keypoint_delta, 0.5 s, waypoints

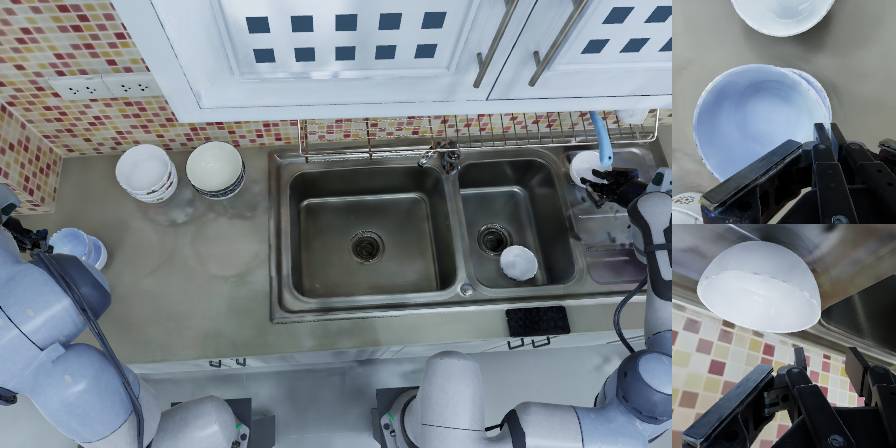R 687 1120 560, -36 63 69, -81 16 -56, 37. L -708 1078 342, 19 98 -2, -98 19 -5, 6. Camera 1210, 0 93 35, 100 0 0

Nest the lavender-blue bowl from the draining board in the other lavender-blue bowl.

R500502511500504497507502503 L496506503513499506501500506
